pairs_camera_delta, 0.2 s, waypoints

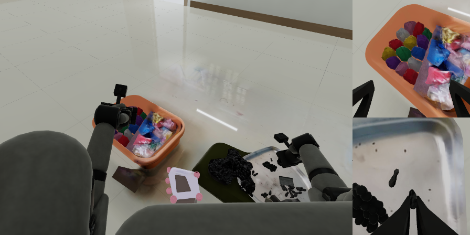R 482 210 806, -2 52 85, 98 -17 13, 7. L -231 -19 733, -14 -7 99, 98 16 15, 89. Base. Camera 871, 0 -70 -72

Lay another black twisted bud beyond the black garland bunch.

R: position x=-4 y=-3 z=+2 rotation rx=+0.2 ry=-0.3 rz=+0.2 grip=-3 | L: rotation rx=+0.1 ry=-0.1 rz=+0.0 grip=-1 | base forward=+0 left=+0 turn_left=+0.0
